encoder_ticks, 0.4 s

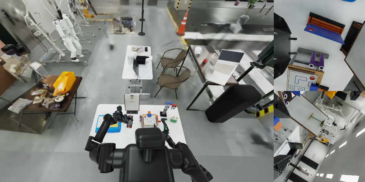R joints 24 -36 15 -96 12 -35 -11, 385 -170 300, 88 46 4, 38 -77 51, 80. L joints -18 35 -20 -96 132 53 71, 410 129 240, 15 -44 -88, 24 -85 47, 56. Camera -81 67 1420, 62 -1 -79, 1 -100 2
2324,1644,2220,958,2187,1655,1918,80,1844,2441,1821,951,3554,2652,2855,56

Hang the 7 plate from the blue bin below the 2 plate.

2332,1655,2210,988,2342,1549,1853,80,1808,2424,1761,952,3660,2607,2867,43
